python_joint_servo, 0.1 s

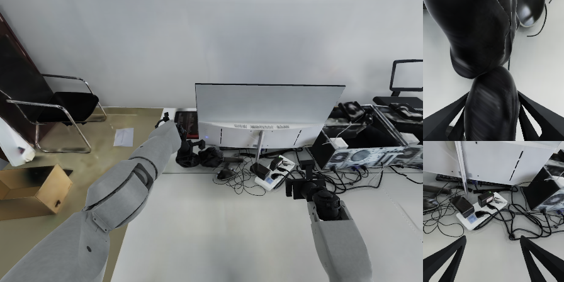R joints 6 -9 -1 111 0 -51 1, 584 -285 173, 81 -8 -58, 0 -99 15, 89. L joints 59 13 -59 -21 -15 3 69, 777 166 62, 0 -29 -96, -100 -4 1, 69. Torso joints -240. Base. Camera 159 60 802, 72 0 -70, 1 -100 1
right.servo_j([0.109, -0.151, -0.022, 1.940, 0.006, -0.889, 0.012])
right.gripper.move(0.089)
left.servo_j([1.033, 0.219, -1.023, -0.374, -0.254, 0.044, 1.205])
left.gripper.move(0.069)
torso.move(-0.240)
base.move(0.000, 0.000, 0.000)

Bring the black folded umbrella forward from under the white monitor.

left.servo_j([1.033, 0.218, -1.021, -0.378, -0.251, 0.043, 1.208])
left.gripper.move(0.028)
